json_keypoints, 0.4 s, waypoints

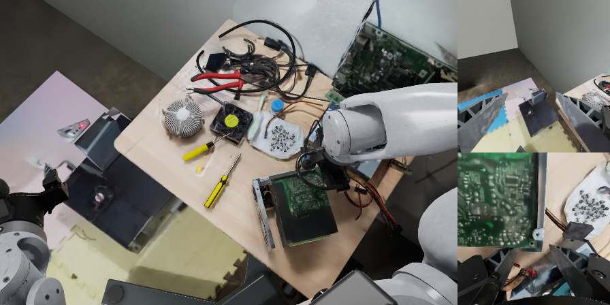R 216 -316 40, 3 -2 -100, 94 -34 3, 51. L 462 196 259, 82 -11 -56, -14 -99 -1, 83. Camera 113 16 900, 29 -20 -94, -57 -82 0
{"right": {"points": [212.9, -314.5, 160.0, 182.9, -304.1, 38.9, 249.7, -328.5, 41.2]}, "left": {"points": [363.6, 208.9, 326.7, 454.7, 144.8, 258.8, 468.9, 246.4, 259.4]}}

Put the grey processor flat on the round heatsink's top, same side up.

{"right": {"points": [214.0, -314.3, 131.0, 184.2, -304.2, 9.9, 250.6, -327.8, 12.2]}}
